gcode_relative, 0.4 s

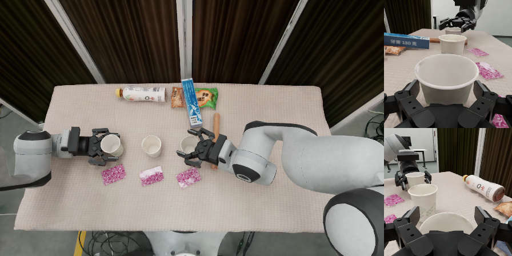R 505 42 94, 37 91 -21, 92 -38 0, 85. L 484 300 44, 12 -96 -25, -99 -13 1, 85. Camera 214 4 914, 39 1 -92, 6 -100 1

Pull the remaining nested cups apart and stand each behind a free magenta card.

T1 G91 G1 X-3.9 Y-10.8 Z28.5 A0.0 B0.0 C0.0 S84.8
T2 G91 G1 X-5.7 Y40.7 Z12.7 A0.0 B0.0 C0.0 S85.0
